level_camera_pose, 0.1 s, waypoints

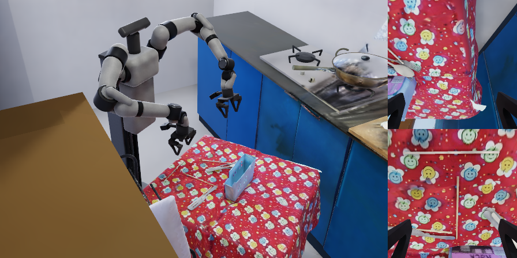R -52 1115 1477, -1 100 0, 51 0 86, 89. L 189 1092 1745, 18 95 -24, 65 7 76, 89. Camera 1278, 0 56 83, 100 0 0
R487779619499600500551500586089 L547773686518595476565507576089

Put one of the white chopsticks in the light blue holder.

R488778619499600500548500588089 L550773688516594471580505560089
